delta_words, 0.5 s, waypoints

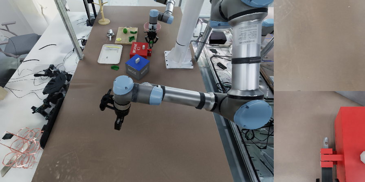R 140 920 1238, -3 97 -26, -99 0 13, 28. L -88 730 323, -11 99 -5, 24 7 97, 87. Camera 1005, 0 81 58, 100 0 0

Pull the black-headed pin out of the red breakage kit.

R down 17 near 1 open 1 L open 1
